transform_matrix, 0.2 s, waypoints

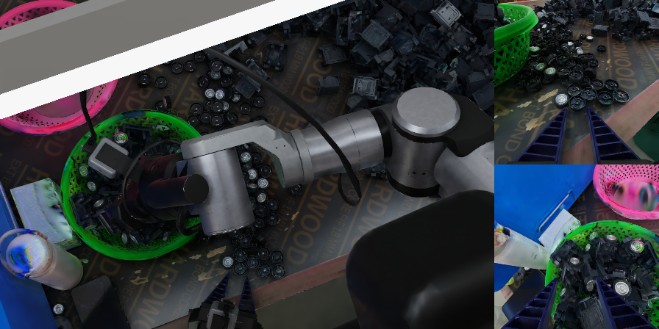R 409 227 171, 38 53 -76, 64 -75 -19, 54. L 230 104 15, 75 -56 -35, -60 -80 0, 31. Camera 100 142 1211, 25 -11 -96, -41 -91 0
right matrix: 0.667 0.638 0.385 0.409 0.410 -0.745 0.526 0.227 0.622 -0.193 -0.759 0.171; gripper: 0.054
left matrix: 0.279 -0.600 0.750 0.230 -0.211 -0.800 -0.562 0.104 0.937 -0.002 -0.350 0.015; gripper: 0.031

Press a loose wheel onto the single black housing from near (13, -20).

right matrix: 0.783 0.480 0.395 0.402 0.286 -0.843 0.456 0.186 0.552 -0.245 -0.797 0.211
left matrix: 0.278 -0.597 0.752 0.240 -0.207 -0.802 -0.560 0.097 0.938 0.000 -0.346 0.010; gripper: 0.030
